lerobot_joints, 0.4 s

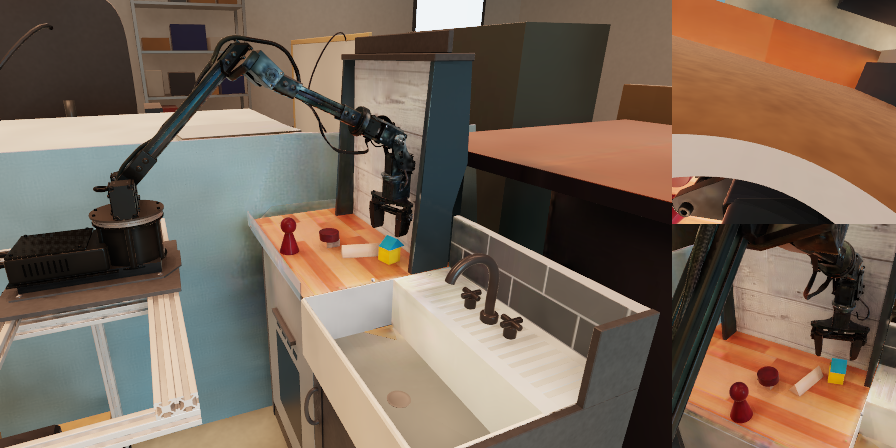R joints 1 44 -19 2 64 -18, 430 11 67, 0 1 -100, 31 -95 -1, 55. Camera 65 -680 362, 33 88 -35, 94 -35 0
{"j1.pos": 1.4, "j2.pos": 44.3, "j3.pos": -18.6, "j4.pos": 2.0, "j5.pos": 63.8, "j6.pos": -17.9, "grip.pos": 97}

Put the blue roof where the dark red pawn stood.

{"j1.pos": 2.0, "j2.pos": 45.5, "j3.pos": -17.9, "j4.pos": 1.6, "j5.pos": 61.9, "j6.pos": -17.7, "grip.pos": 98}
